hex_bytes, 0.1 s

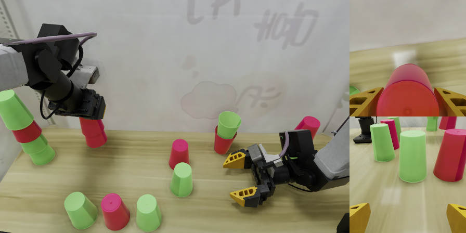R 155 500 278, -98 19 -6, -6 2 100, 75. L -216 394 405, 6 89 45, 99 0 -13, 47. Camera 544, 2 71 71, 100 -2 0

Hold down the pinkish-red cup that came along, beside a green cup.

8008008008008008003158008008008008008009BF
